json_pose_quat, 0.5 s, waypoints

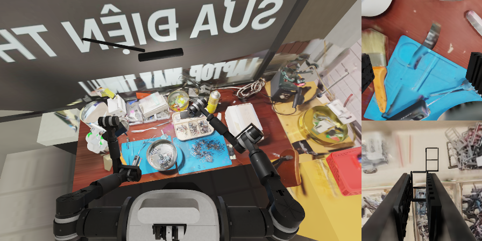R 657 -85 94, 32 4 -95, 15 -99 1, 13. L 485 415 113, 2 -4 -100, 64 -76 4, 80. Camera 72 -38 1249, 43 2 -90, 0 -100 -2
{"right": {"position": [0.657, -0.085, 0.094], "rotation": [0.010, -0.984, -0.074, -0.164], "gripper": 0.013}, "left": {"position": [0.485, 0.415, 0.113], "rotation": [0.020, 0.939, 0.343, 0.002], "gripper": 0.080}}

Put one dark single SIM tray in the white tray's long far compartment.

{"right": {"position": [0.683, -0.075, 0.022], "rotation": [0.012, -0.979, -0.072, -0.189], "gripper": 0.009}, "left": {"position": [0.484, 0.417, 0.113]}}
